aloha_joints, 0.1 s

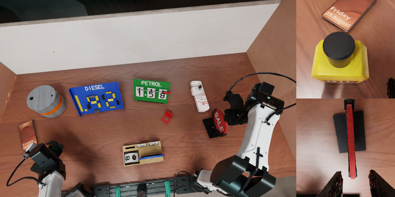R joints -38 90 84 -77 -6 -41, 245 -422 194, 16 1 -99, 5 -100 0, 30. L joints 33 62 17 3 -18 -17, 203 457 75, 40 65 -64, 85 -52 1, 94. Camera 49 -50 878, 45 -3 -89, -10 -99 -2
[0.571, 1.089, 0.291, 0.052, -0.311, -0.302, 0.98, -0.662, 1.569, 1.467, -1.352, -0.111, -0.712, 0.31]

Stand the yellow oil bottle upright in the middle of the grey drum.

[0.588, 1.133, 0.292, 0.102, -0.298, -0.283, 0.99, -0.662, 1.569, 1.467, -1.352, -0.111, -0.712, 0.31]
